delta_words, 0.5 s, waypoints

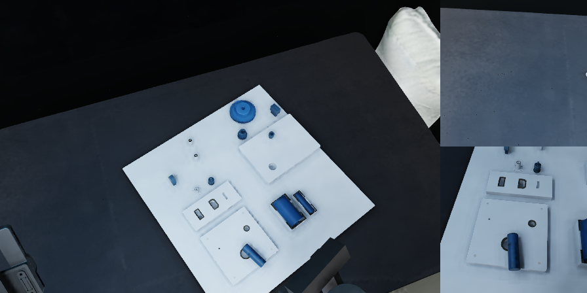R 131 667 79, -52 65 56, 73 -1 68, 40. L -293 547 79, -27 69 67, 92 -2 38, 74. Camera 755, 1 89 46, 100 -1 0

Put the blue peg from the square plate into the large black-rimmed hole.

R left 42 down 35 away 49 ccw 3 close 1 L right 0
